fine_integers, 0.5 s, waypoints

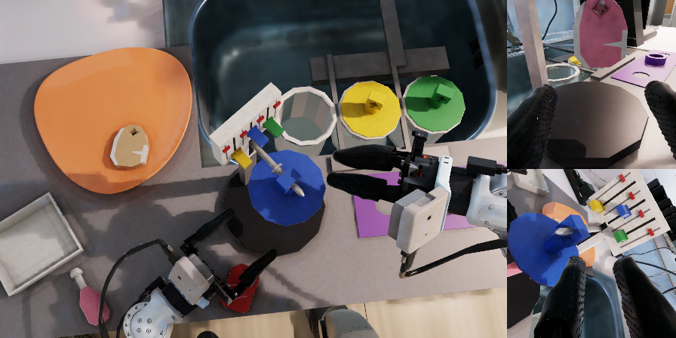R 284 -92 238, 52 82 -25, 64 -18 75, 23. L 263 25 78, 44 -90 5, -90 -44 0, 68. Camera 163 45 803, 25 -7 -97, -28 -96 0
28363,-9212,23784,-14169,-19655,-18834,2285,26321,2542,7832,14912,-9346,15631,6849

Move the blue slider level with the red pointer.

30455,-4987,25772,-8223,-25389,-22777,2194,26234,2585,7714,14983,-9304,15618,6962
